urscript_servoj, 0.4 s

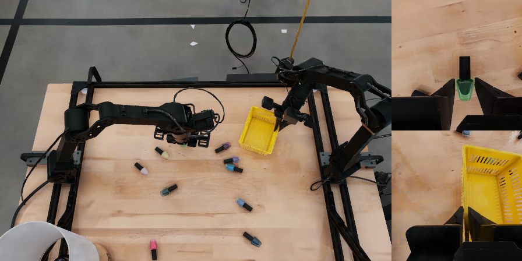R joints -58 96 58 -66 -33 -135, 144 -265 81, -47 34 -81, 35 92 18, 3. L joints 13 122 93 -56 -10 -66, 114 54 52, 18 -4 -98, -19 -98 0, 26. Camera -294 1 1034, 41 1 -91, 0 -100 -1
servoj([-1.0136, 1.6832, 1.0097, -1.1480, -0.5717, -2.3566]) # right
rq_move(245) # right
servoj([0.2345, 2.1253, 1.6193, -0.9837, -0.1728, -1.1473]) # left
rq_move(172) # left

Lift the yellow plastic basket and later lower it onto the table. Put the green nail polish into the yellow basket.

rq_move(255) # right
servoj([0.2317, 2.0394, 1.7855, -1.1582, -0.3137, -0.9232]) # left
rq_move(255) # left
